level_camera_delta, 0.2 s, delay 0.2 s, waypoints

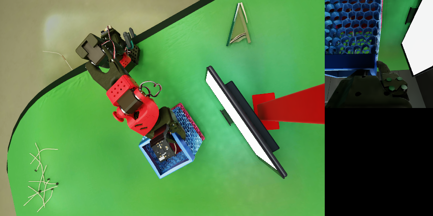R -74 404 -42, 39 80 -45, 84 -12 52, 9. Camera 557, -29 96 5, 96 29 0

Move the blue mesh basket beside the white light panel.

R512490512500496499491
